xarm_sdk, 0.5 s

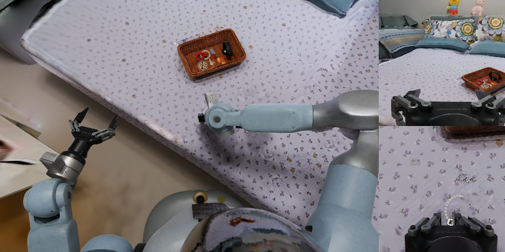R 481 -41 20, 38 9 -92, 23 -97 0, 22. L 419 318 264, 92 -29 -26, -29 -96 3, 104. Camera 123 46 926, 33 -2 -94, -5 -100 0
right.set_servo_cartesian([481.2, -41.3, 19.6, 179.7, -23.2, 13.3])
right.set_gripper_position(178)
left.set_servo_cartesian([419.0, 317.9, 263.8, 173.8, -74.7, -11.0])
left.set_gripper_position(850)

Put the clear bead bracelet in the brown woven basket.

right.set_servo_cartesian([482.3, -40.0, 11.1, 179.8, -23.3, 13.3])
right.set_gripper_position(177)
